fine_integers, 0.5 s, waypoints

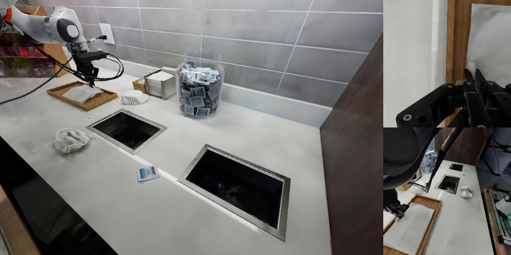R 607 360 51, -1 0 -100, -99 -11 1, 9. Camera 231 -573 398, 66 43 -61, 56 -83 2
60721,36019,5103,23386,-20922,-56,860

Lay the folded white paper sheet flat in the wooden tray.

61081,36067,4474,23670,-20600,-125,2655
